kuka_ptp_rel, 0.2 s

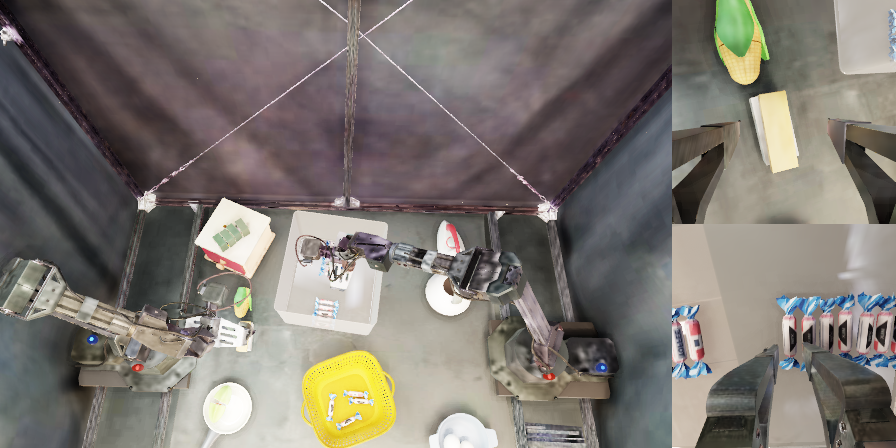R joints -25 35 -8 7 48 -23, 217 28 28, 2 26 -96, 99 -12 -1, 19. L joints -14 -32 65 38 49 -117, 44 263 86, 36 -32 -87, -21 -94 26, 62. Camera -220 12 1243, 43 1 -90, 2 -100 0

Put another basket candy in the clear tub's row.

R: PTP_REL {A1 0.04, A2 -1.21, A3 0.00, A4 0.19, A5 0.04, A6 -0.11}
R: GRIP(17.8)
